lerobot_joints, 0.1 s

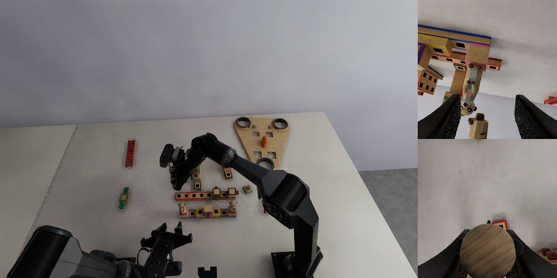R joints 45 114 -97 23 61 -39, 280 92 188, -2 51 -86, 97 -20 -14, 30. L joints -103 86 -25 62 59 26, 129 105 112, 77 -10 -63, 0 99 -16, 50. Camera -96 -35 887, 62 0 -79, -3 -100 -3
{"right_j1.pos": 45.0, "right_j2.pos": 113.9, "right_j3.pos": -96.8, "right_j4.pos": 23.3, "right_j5.pos": 60.8, "right_j6.pos": -38.8, "right_grip.pos": 30, "left_j1.pos": -102.9, "left_j2.pos": 85.9, "left_j3.pos": -24.5, "left_j4.pos": 62.1, "left_j5.pos": 59.5, "left_j6.pos": 26.1, "left_grip.pos": 50}

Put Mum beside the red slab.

{"right_j1.pos": 46.2, "right_j2.pos": 115.6, "right_j3.pos": -95.3, "right_j4.pos": 21.4, "right_j5.pos": 56.2, "right_j6.pos": -49.2, "right_grip.pos": 0, "left_j1.pos": -102.8, "left_j2.pos": 85.9, "left_j3.pos": -23.6, "left_j4.pos": 62.9, "left_j5.pos": 62.2, "left_j6.pos": 26.6, "left_grip.pos": 49}
